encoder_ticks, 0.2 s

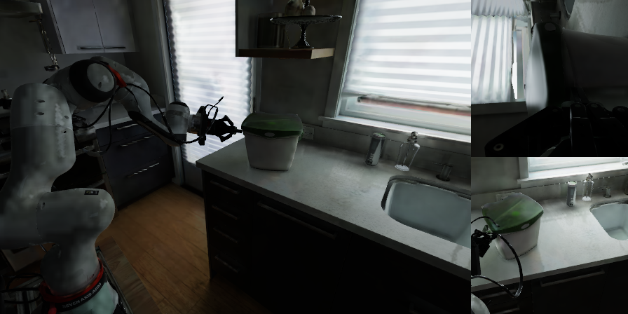R joints 63 31 -41 -103 -79 123 35, 725 148 190, 71 -68 -16, -12 10 -99, 0. Camera 27 -575 548, 61 66 -44, 73 -68 -1
2767,2396,1579,877,1145,3444,2451,0

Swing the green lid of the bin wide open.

2766,2375,1576,881,1140,3456,2428,0
